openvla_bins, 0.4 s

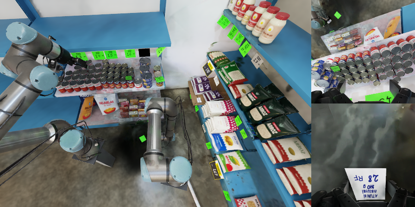R -3 372 1486, 0 54 84, -90 37 -24, 80. L -443 -222 758, 10 8 99, -98 -19 11, 88. Camera 1453, 0 -55 -84

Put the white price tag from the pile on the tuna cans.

128 128 127 128 128 128 234 128 128 128 128 128 128 255
